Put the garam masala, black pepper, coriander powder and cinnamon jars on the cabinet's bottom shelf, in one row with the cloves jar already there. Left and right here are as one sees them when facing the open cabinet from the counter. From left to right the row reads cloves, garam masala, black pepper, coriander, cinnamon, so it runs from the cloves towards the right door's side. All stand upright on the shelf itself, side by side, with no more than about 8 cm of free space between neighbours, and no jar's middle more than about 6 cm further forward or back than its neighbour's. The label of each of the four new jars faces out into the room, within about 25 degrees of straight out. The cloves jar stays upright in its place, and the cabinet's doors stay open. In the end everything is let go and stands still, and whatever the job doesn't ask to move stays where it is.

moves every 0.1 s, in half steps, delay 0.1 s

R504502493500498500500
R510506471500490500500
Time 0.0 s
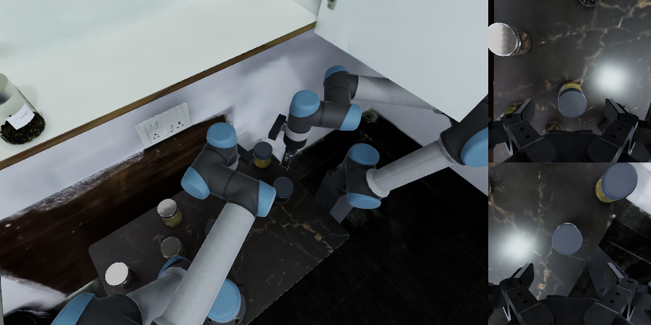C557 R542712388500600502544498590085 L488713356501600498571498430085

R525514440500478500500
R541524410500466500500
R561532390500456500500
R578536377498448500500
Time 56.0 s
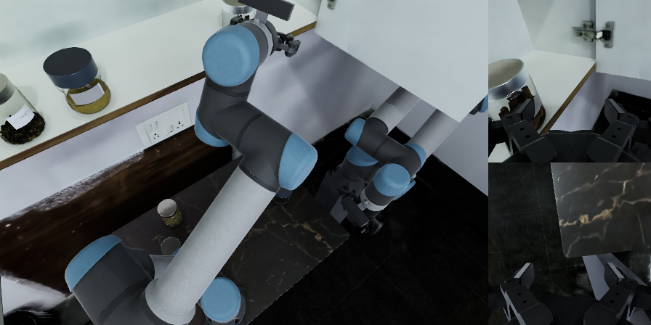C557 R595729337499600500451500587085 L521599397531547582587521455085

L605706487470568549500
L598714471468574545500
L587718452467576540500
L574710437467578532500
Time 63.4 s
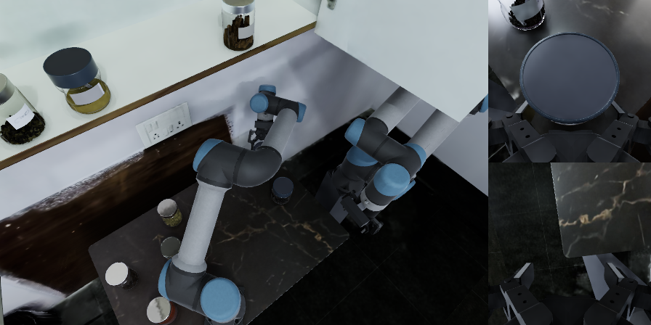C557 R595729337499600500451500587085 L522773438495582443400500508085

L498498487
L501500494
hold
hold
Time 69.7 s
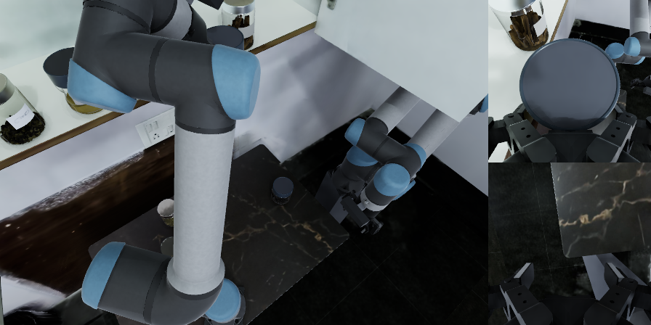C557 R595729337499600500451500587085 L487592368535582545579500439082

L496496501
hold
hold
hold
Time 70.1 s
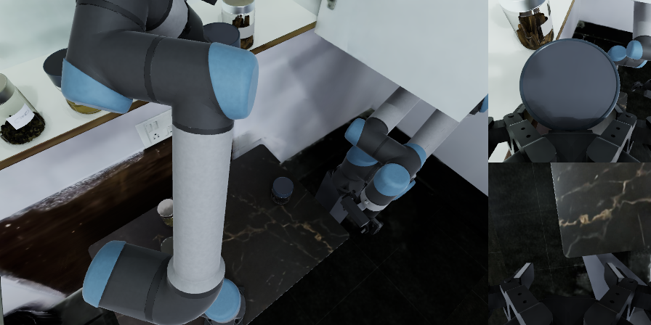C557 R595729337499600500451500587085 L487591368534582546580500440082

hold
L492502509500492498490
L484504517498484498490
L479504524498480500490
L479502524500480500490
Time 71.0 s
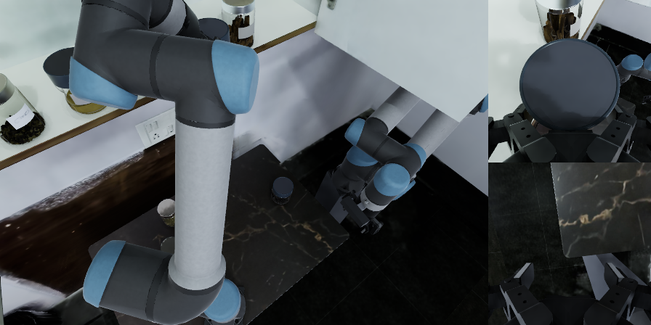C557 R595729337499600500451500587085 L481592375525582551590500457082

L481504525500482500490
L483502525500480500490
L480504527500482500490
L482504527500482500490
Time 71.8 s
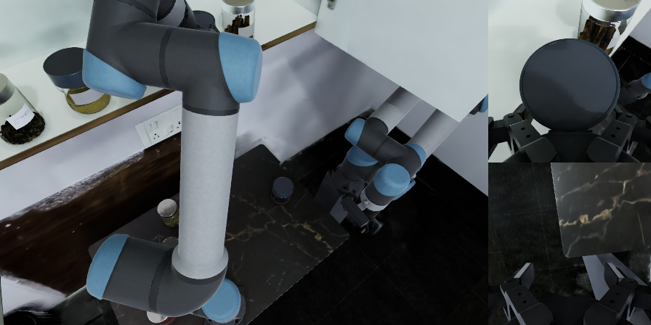C557 R595729337499600500451500587085 L475594383513582555598499478082

L484502527502486500490
L484504527500488500490
L486504530500490500490
L486504530500492500490
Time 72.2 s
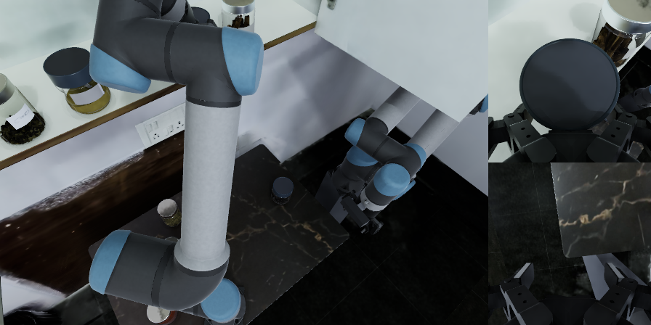C557 R595729337499600500451500587085 L472594388509582556599500485082

L490508527500494500490
L491510523
L495514515
L496514509
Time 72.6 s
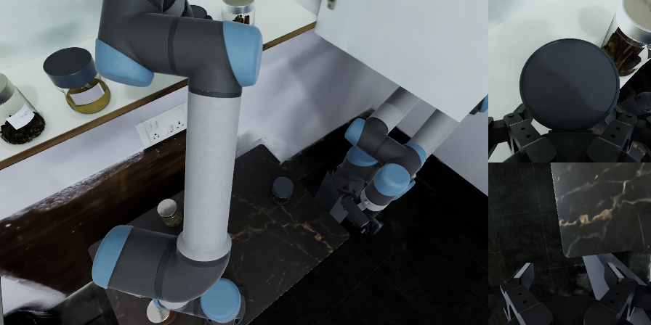C557 R595729337499600500451500587085 L470596392507582556599500488082

L499510504
hold
L500500500500498500514
hold
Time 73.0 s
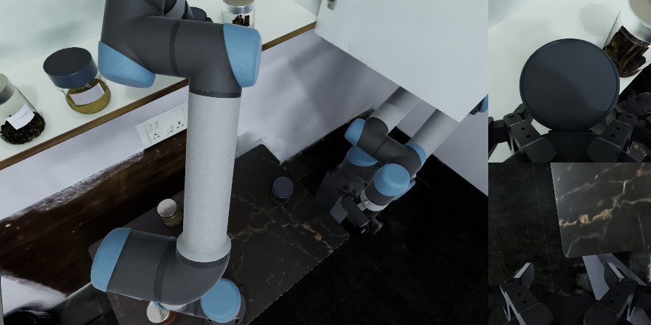C557 R595729337499600500451500587085 L470597393507582556599500488082

hold
hold
hold
hold
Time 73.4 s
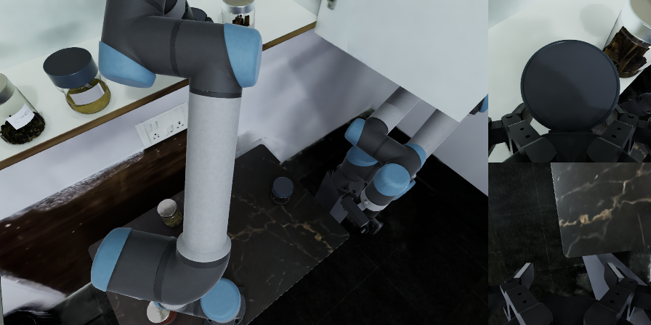C557 R595729337499600500451500587085 L470597393507582556599500489085

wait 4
L499502494
L498504489
L498496487504500501500
L500488488506498499500
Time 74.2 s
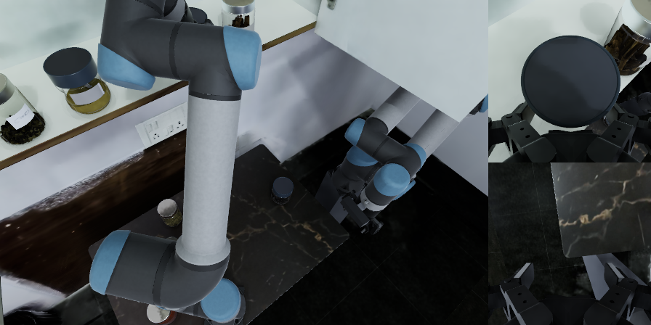C557 R595729337499600500451500587085 L470597391507582557599500489085

L499482484511496498500
L500482480513494498500
L499482477516492499500
L500482478518490500500
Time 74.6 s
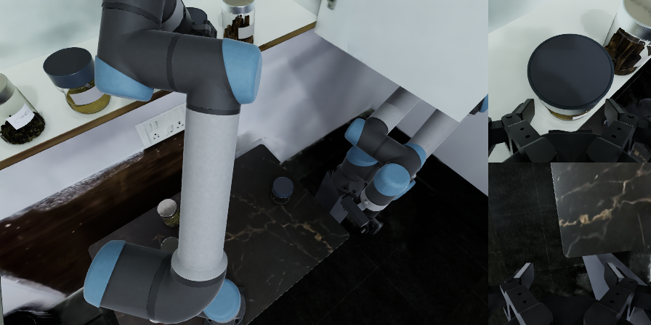C557 R595729337499600500451500587085 L470594388505578563600500492085

L499482477521488498500
L500480478523488499500
L500480480527486499500
L500480480527486499500
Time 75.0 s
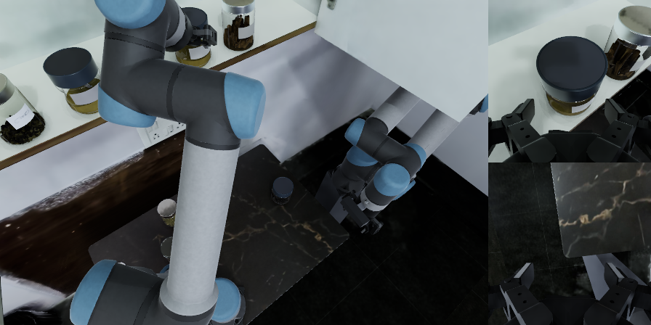C557 R595729337499600500451500587085 L470591384500568574600500500085

L500478480528486502500
L500478480528486502500
L500486488518490502500
L501494494508496500500
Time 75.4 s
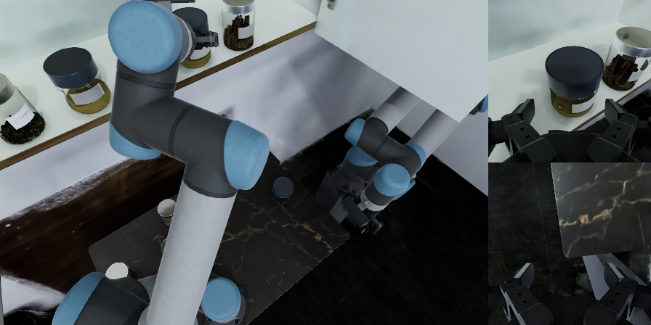C557 R595729337499600500451500587085 L470587380493554584600500508085

hold
hold
hold
hold
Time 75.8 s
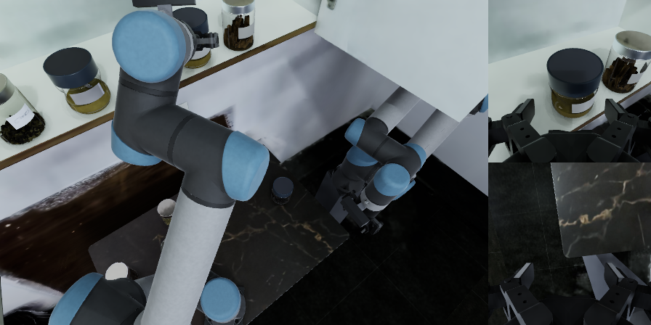C557 R595729337499600500451500587085 L470587380493554584600500508085

L516510499498506500500
L556536495494526501500
L614570482489552502500
L661598461489578504500
L685614436489592504500
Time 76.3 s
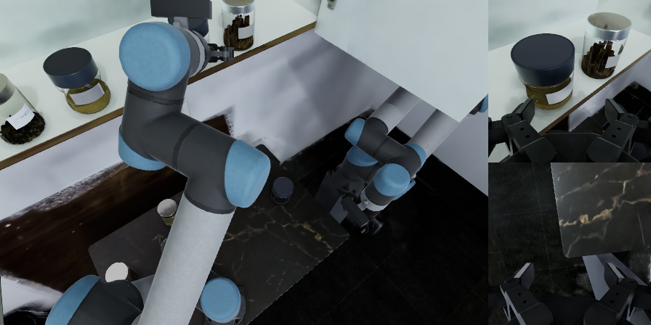C557 R595729337499600500451500587085 L487598377515559580598501481085

L681616412493596503500
L661606400496590501500
L625584407498574500500
L579554434500548500500
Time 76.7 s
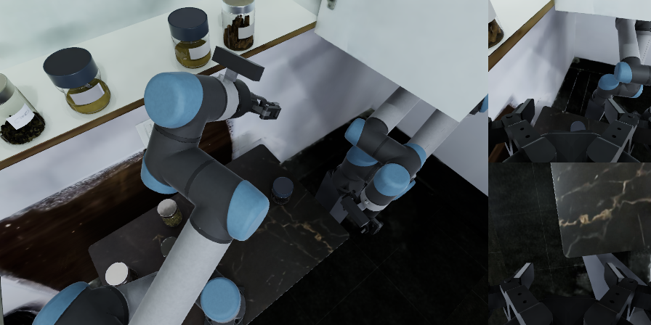C557 R595729337499600500451500587085 L516617361554562557573500431085

L535524468500522500500
L510506492
hold
hold
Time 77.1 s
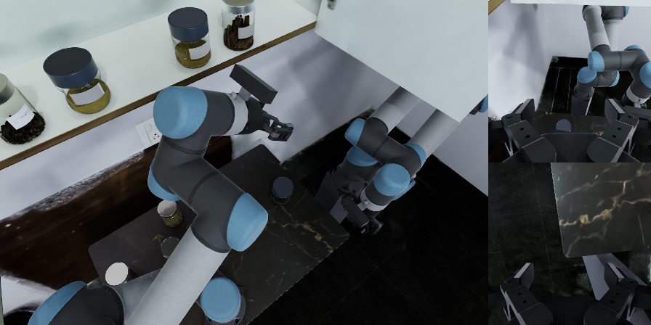C557 R595729337499600500451500587085 L521620357559562552566500425085

hold
L502502502
L506510509501504504500
L515524517502508509500
L525538530501512515500
L531552539500516520500
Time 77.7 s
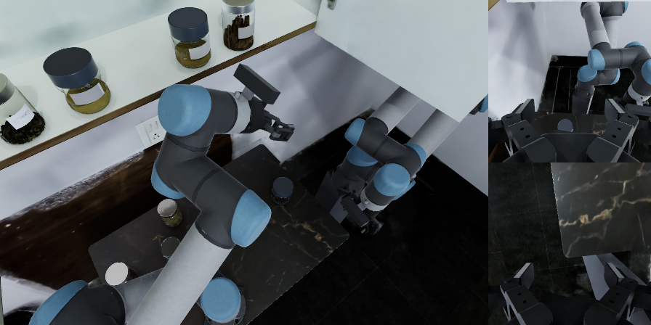C557 R595729337499600500451500587085 L523623360558564550563504422085

L535566548499520524500
L538578553501526527500
L541588557500528529500
L541600561498532530500
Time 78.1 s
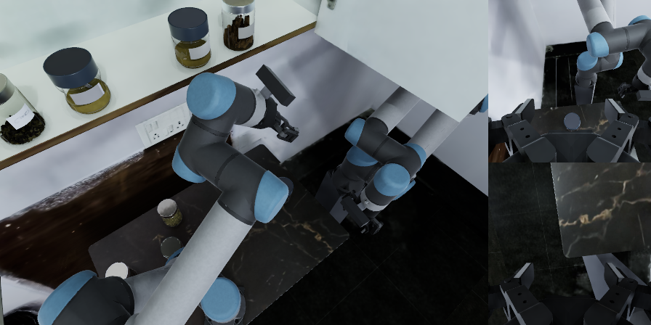C557 R595729337499600500451500587085 L530636369554573542549513414085

L540612565498536532500
L535624566496540530500
L532632566494544529500
L526640564492546527500
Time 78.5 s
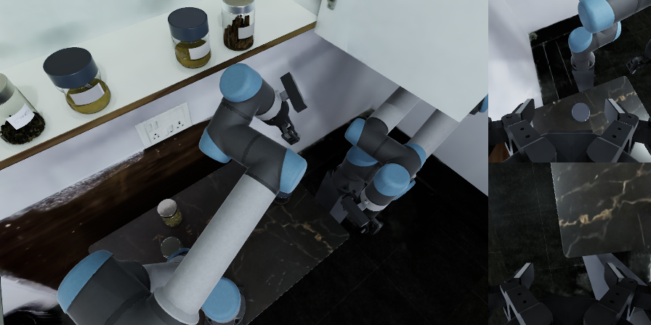C557 R595729337499600500451500587085 L537657380548583528524518405085

L522646562491548525500
L517650557490548520500
L510654551489548516500
L503656546487550514500
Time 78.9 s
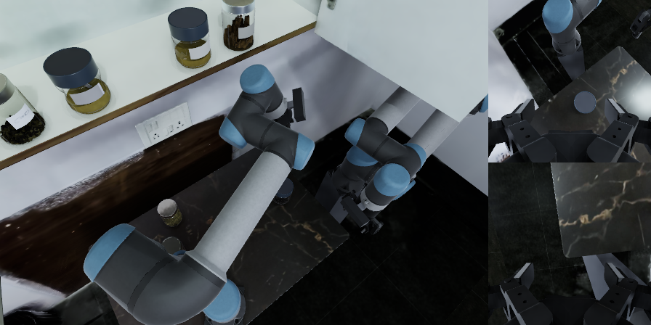C557 R595729337499600500451500587085 L540684391542591509491514401085

L498656540486550509500
L493654533485548505500
L489650526485546501500
L486646520484544499500
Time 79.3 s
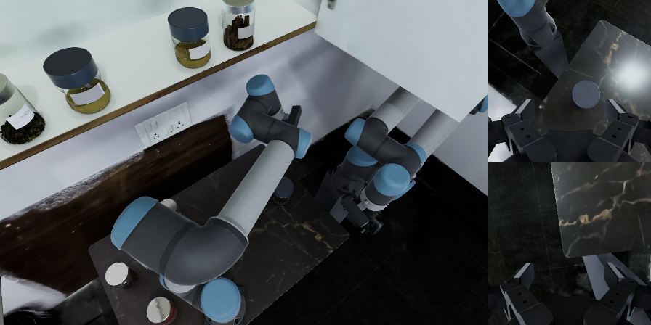C557 R595729337499600500451500587085 L540711397538592489461505408085

L483638513485542495500
L480630506485538493500
L479622502486534491500
L480612498488530489500
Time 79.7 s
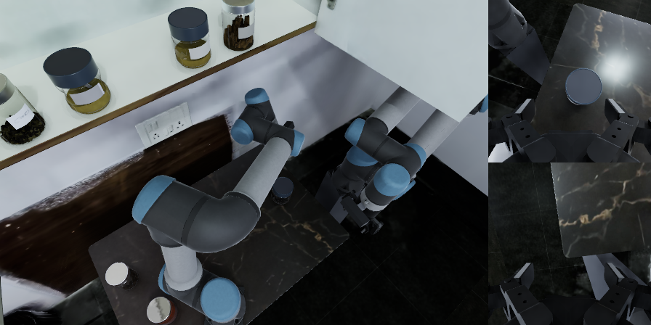C557 R595729337499600500451500587085 L537735399536589472439499421085

L480600496488526489500
L481586494490524488500
L483574494492520490500
L485558493494514491500
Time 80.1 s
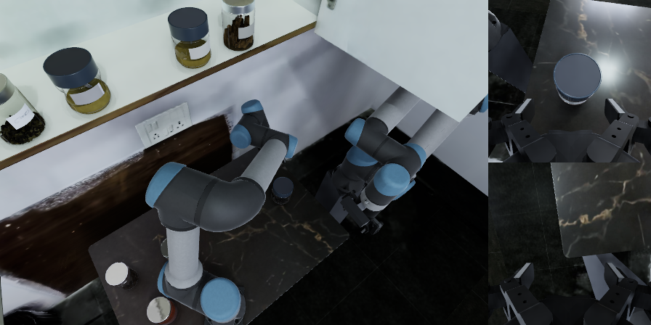C557 R595729337499600500451500587085 L534751398537584460427500431085

L489544494495510495500
L493526496495506497500
L496514499
L498504500
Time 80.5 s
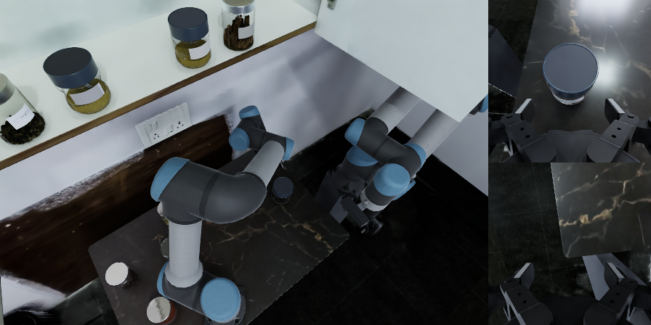C557 R595729337499600500451500587085 L533756397537582456424499435085

hold
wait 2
L515536487497504495500
L542600455490514490500
L551624439486518489500
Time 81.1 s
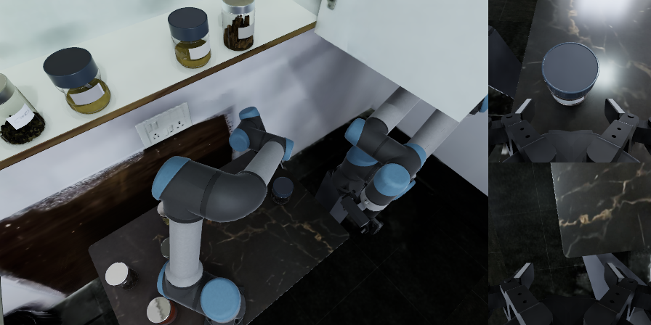C557 R595729337499600500451500587085 L535763395538580454422500437085

L533582456489514494500
L511524486496504497500
hold
hold
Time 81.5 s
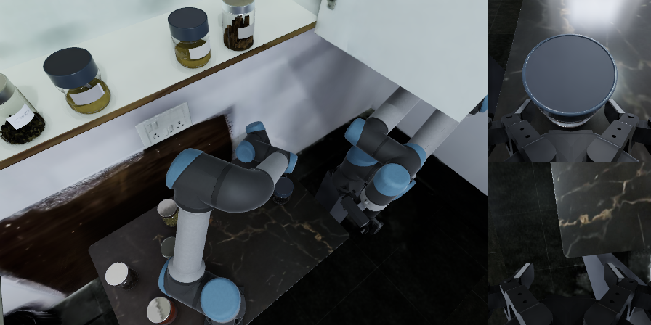C557 R595729337499600500451500587085 L539773390538577448419500441085

hold
hold
L504500491
L509502484
L509500486
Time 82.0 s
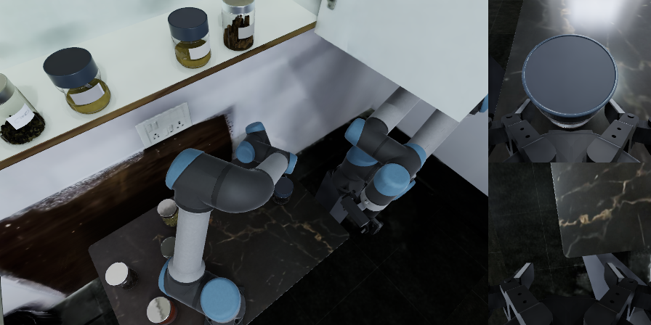C557 R595729337499600500451500587085 L540773388538576448419500441085

L505498495
hold
hold
L502492500500502500460
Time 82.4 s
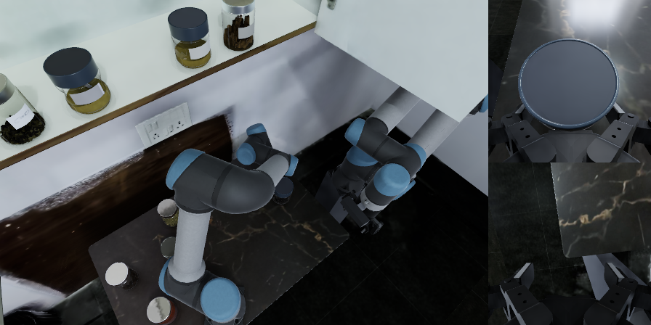C557 R595729337499600500451500587085 L540773388538576448419500441085

L502490500500502500460
L502484500500500500460
L500482500502500500460
L504474501502490500460
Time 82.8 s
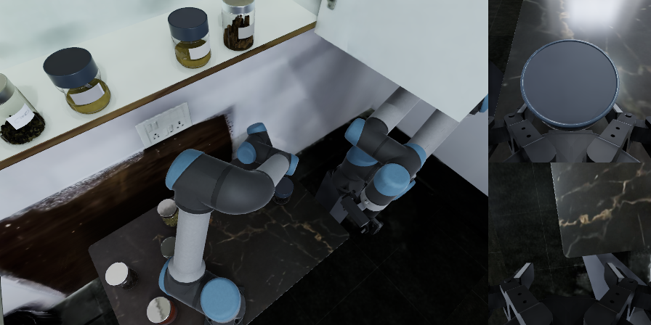C557 R595729337499600500451500587085 L541771388537576448419500441081

L506470499500482500460
L513468497500468500490
L513470495500462500490
L516474493500456500490
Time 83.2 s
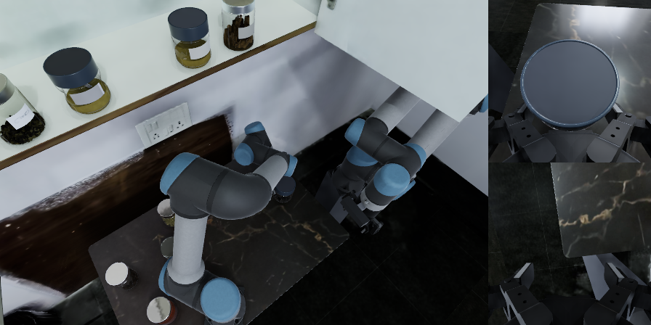C557 R595729337499600500451500587085 L542766387545577455429500429081

L514474493500456500490
L514476493500456500490
L514476491500456500490
L516478491500456500490
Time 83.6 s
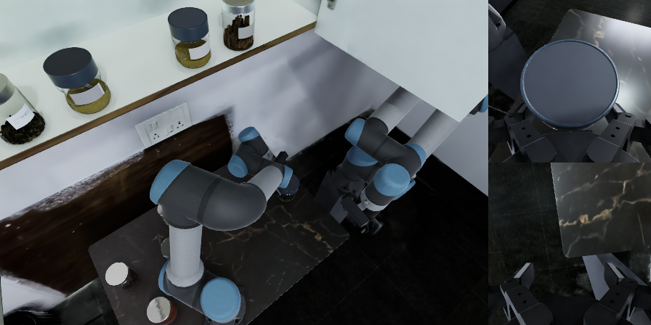C557 R595729337499600500451500587085 L545762386556577469452500412081

L516476491500456500490
L511484496500472500490
L505492497500488500490
hold
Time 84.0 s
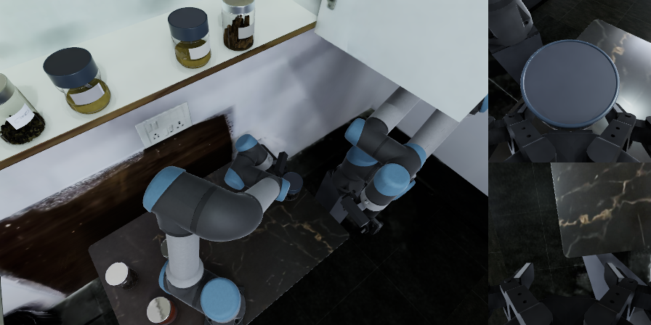C557 R595729337499600500451500587085 L547759385561577480469499405081

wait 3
L502498502
L504490509499496504490
L508476520498492508490
L512460533498486512490
L514444542497482516490
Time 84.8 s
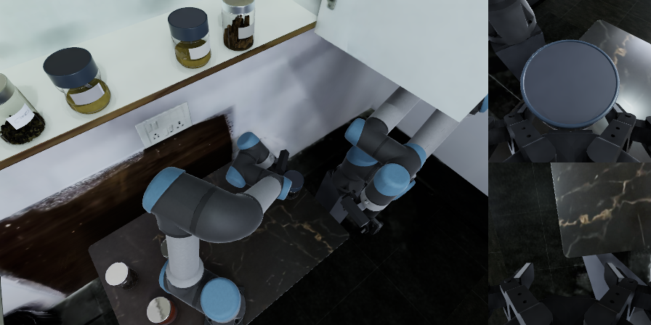C557 R595729337499600500451500587085 L548756387558579482473497404081

L517428548496478518490
L518410553496472520490
L519394555496468522490
L518376553497462524490
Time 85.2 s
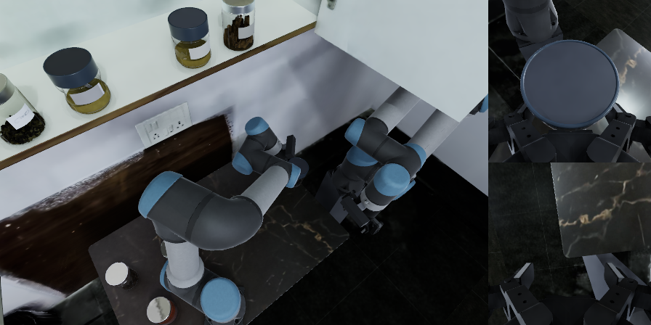C557 R595729337499600500451500587085 L551742396551585488490492401081

L515358548500460522490
L508340542502454521490
L499324533502452521490
L491310523504448519490
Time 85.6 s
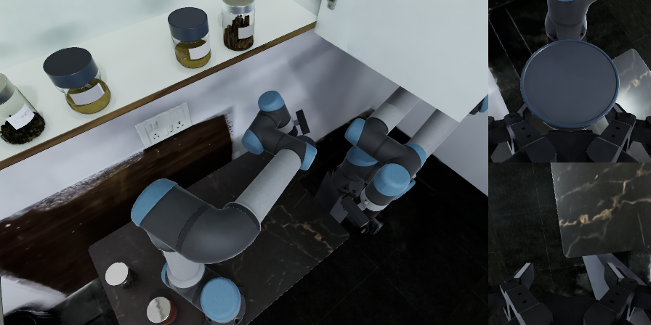C557 R595729337499600500451500587085 L553714404539592501519493402081

L482300509507444518490
L470292496511442515490
L457288481512440511490
L443284468515440507490
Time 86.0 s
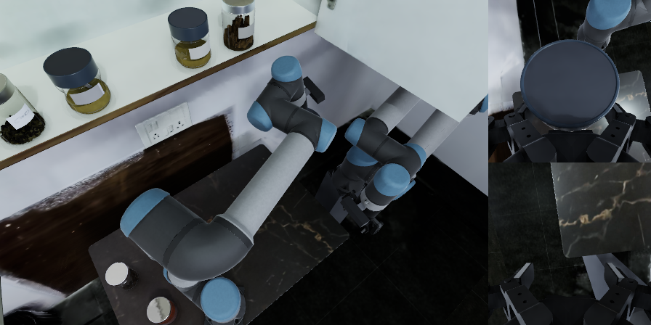C557 R595729337499600500451500587085 L548678404526595518552501415081

L430286455516440503490
L417292444518442500490
L405302436519442496490
L396314430520444494490
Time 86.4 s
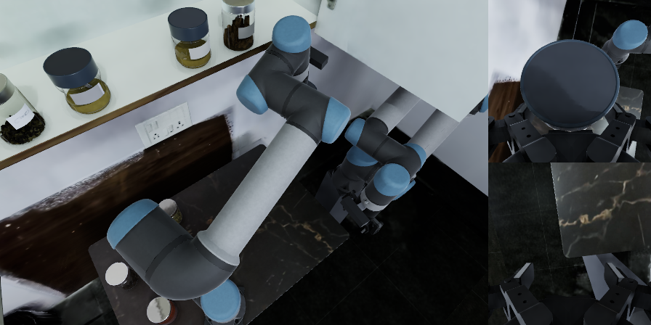C557 R595729337499600500451500587085 L534640395515592536580510441081

L389326424520446490490
L383342421521450488490
L383360421521452486490
L385376425521456488490
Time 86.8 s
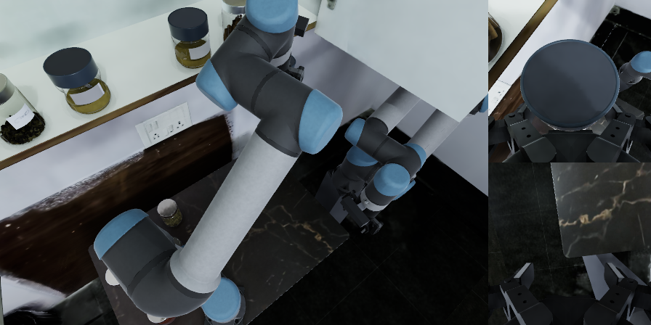C557 R595729337499600500451500587085 L513611381507586551595509471081

L392394431519462488490
L399412437517468487490
L411430445515474487490
L426446454512478490490
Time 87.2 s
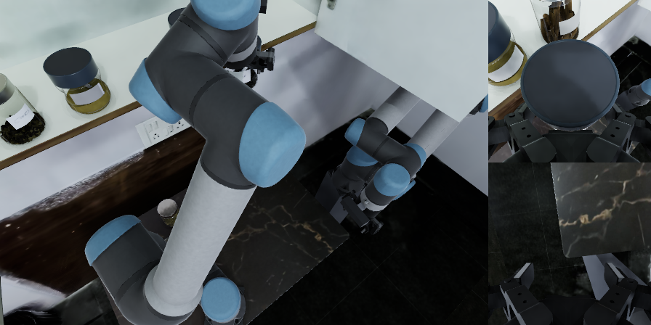C557 R595729337499600500451500587085 L494594369501579561600504493081

L446462466510484492490
L467478481505490495490
L485490493
L496496499
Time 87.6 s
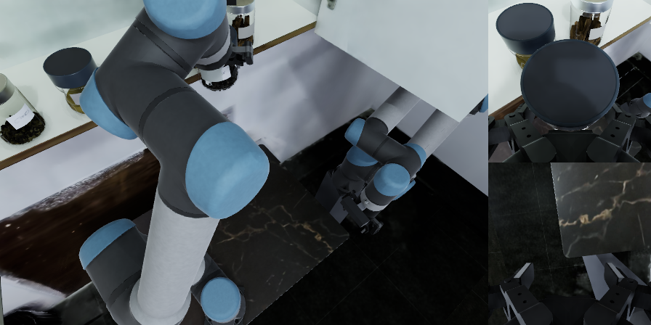C557 R595729337499600500451500587085 L487589365500577564600500500081

hold
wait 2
L489502502500494500490
L477504503500488500490
L469504504500484500490
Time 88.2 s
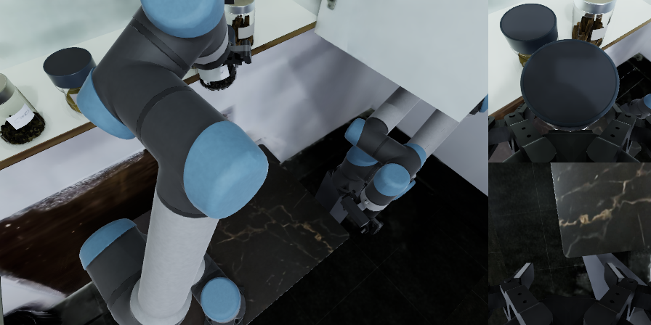C557 R595729337499600500451500587085 L485589365498577564600500504081

L467504503500484500490
L469504504500484502490
L467504503500484502490
L469504504500484500490
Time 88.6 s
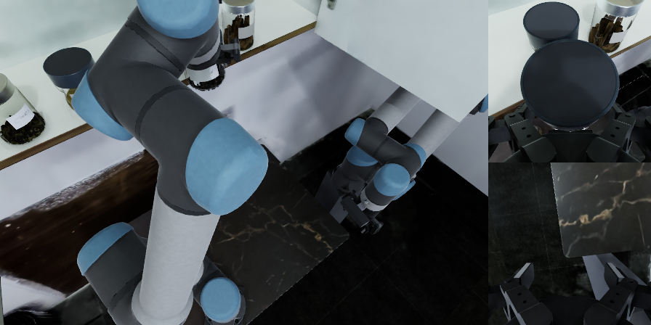C557 R595729337499600500451500587085 L479590365491577564599500513081

L467504503500484500490
L468506506500484500490
L466506505500484500490
L468506506500484500490
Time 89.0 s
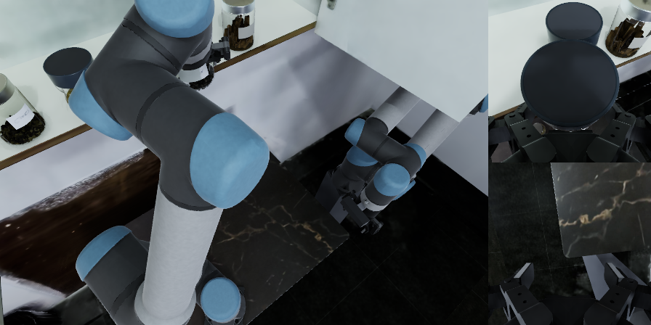C557 R595729337499600500451500587085 L474590366485577563597500523081

L468504506500484500490
L468504506500484500490
L468504506500484500490
L468504508500484500490
